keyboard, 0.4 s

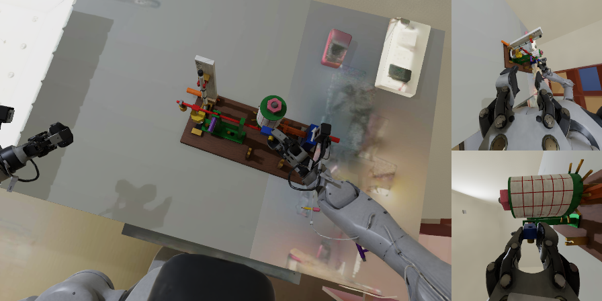R 140 850 236, -66 3 75, 1 100 -3, 26. L -395 727 203, 80 24 55, 44 -86 -26, 32. Camera 1031, 0 98 21, 100 0 0

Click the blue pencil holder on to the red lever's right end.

R> a4 w1 x26
